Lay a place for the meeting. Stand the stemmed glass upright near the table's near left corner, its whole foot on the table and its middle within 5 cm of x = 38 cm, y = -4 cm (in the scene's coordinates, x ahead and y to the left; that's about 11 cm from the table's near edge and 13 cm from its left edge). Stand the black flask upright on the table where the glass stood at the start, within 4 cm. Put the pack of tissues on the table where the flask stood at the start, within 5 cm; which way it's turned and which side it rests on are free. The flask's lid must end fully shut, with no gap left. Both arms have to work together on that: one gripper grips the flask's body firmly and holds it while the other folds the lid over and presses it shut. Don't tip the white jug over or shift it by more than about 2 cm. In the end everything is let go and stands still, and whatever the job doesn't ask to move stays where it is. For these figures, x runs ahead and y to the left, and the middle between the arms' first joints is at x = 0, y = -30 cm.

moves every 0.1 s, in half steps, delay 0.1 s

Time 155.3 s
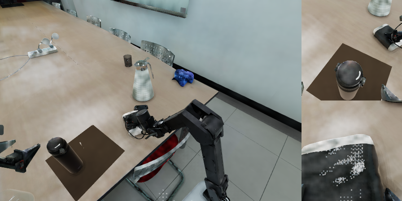C544 R477668381458556572591527532087 L404599305516551584598499482086

R407502440493496505500
R419502447493496505500
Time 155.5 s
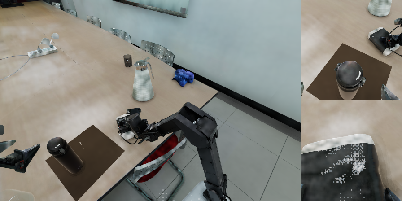C544 R468668376458556572591527532087 L404599305516551584598499482086

R450502467495496506500
R472502480495494506500
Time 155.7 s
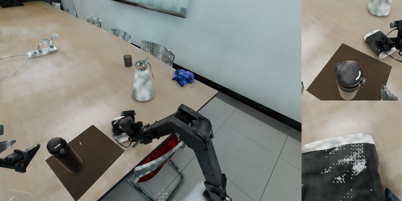C544 R463668372459556572591527531087 L404599305516551584598499482086

R489468491496494505500
R494434495496494505500
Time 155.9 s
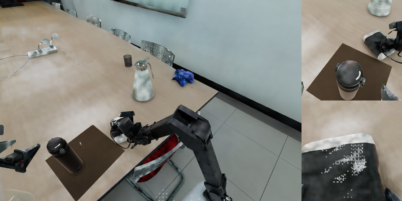C544 R462668371459557571591527531087 L404599305516551584598499482086

R503402487496496507500
R504372483501498514500
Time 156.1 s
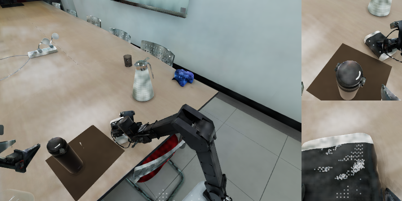C544 R464666369461561568592523532087 L404599305516551584598499482086

R503374474506500518500
R502392466506500518500
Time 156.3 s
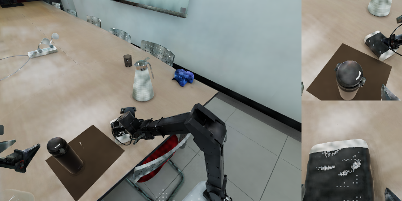C544 R467656367461562568592523532087 L404599305516551584598499482086

R496430479505500517500
R488452498503502518500
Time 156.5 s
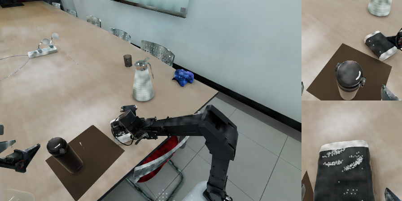C544 R468651363460561568592523533087 L404599305516551584598499482086

R481464508503502518500
R480460509505502519500
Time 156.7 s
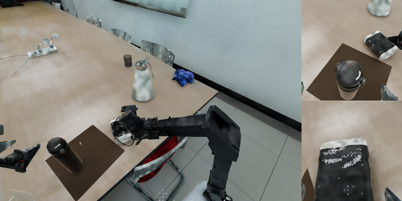C544 R469650362460562568592522533087 L404599305516551584598499482086

R477458509505502519500
R477458509505502519500
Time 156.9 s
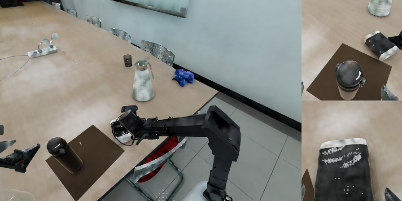C544 R469650362460562568592523533087 L404599305516551584598499482086

R481464508505500517500
R487476503504500511500
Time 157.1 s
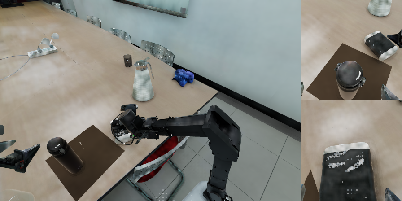C544 R468648363458559569591526532087 L404599305516551584598499482086

R493488502
R496494502
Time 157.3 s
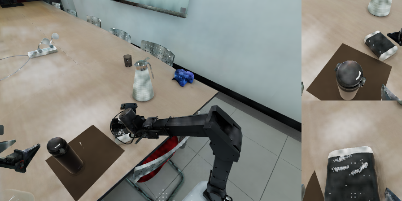C544 R467646363457558569590529533087 L404599305516551584598499482086

R497496500
hold
